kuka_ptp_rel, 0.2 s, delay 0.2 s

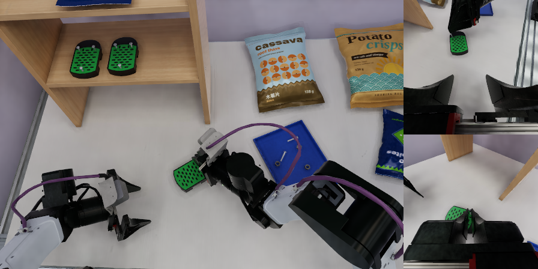R joints 49 118 45 61 -2 1, 330 76 61, 63 75 -21, 76 -65 -2, 6. L joints 12 69 18 -17 65 64, 206 206 59, 36 -85 -38, -92 -40 2, 83. Camera -14 -12 852, 46 9 -88, 4 -100 -8

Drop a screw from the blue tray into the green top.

R: PTP_REL {A1 -0.08, A2 0.37, A3 0.05, A4 0.11, A5 -0.16, A6 0.28}
R: GRIP(0.0)
L: GRIP(83.2)
